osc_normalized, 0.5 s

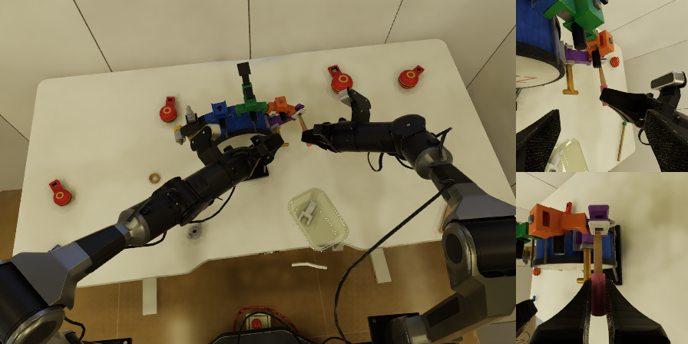R 404 -154 158, 41 69 -60, 11 -69 -71, 12. L 354 -49 212, 62 -67 -41, -6 -56 83, 80. Camera -7 -15 868, 43 -3 -90, -7 -100 -1

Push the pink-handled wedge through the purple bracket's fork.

[0.053, 0.002, -0.009, -0.001, 0.015, -0.004, 1.00, 0.000, 0.000, 0.000, 0.000, 0.000, 0.000, -0.61]
